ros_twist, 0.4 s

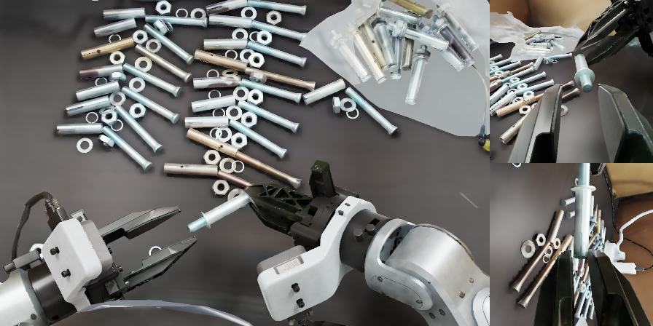R 270 -13 90, 38 79 -48, 49 27 83, 10. L 233 55 94, 55 -83 -8, -84 -55 0, 25. Camera 85 -19 759, 31 3 -95, 9 -100 0

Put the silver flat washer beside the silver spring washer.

right_twist: {linear: {x: 0.000, y: 0.000, z: 0.000}, angular: {x: 0.00, y: 0.00, z: 0.00}}
right_gripper: {position: 0.000}
left_twist: {linear: {x: -0.001, y: 0.000, z: -0.001}, angular: {x: 0.00, y: 0.00, z: 0.00}}
left_gripper: {position: 0.026}
